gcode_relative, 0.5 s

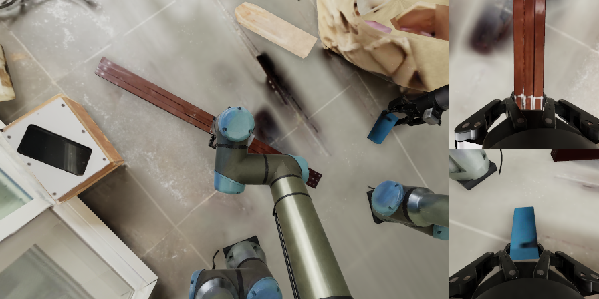R 331 -412 14, -22 27 -94, 78 62 0, 64. L 495 262 18, 0 0 -100, -71 71 0, 60. Camera 501 367 796, -10 -13 -99, -30 -94 16

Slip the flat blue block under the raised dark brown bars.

T1 G91 G1 X23.6 Y67.0 Z31.9 A0.1 B0.1 C1.1 S24.4
T2 G91 G1 X0.0 Y0.0 Z0.0 A0.0 B0.0 C0.0 S20.6
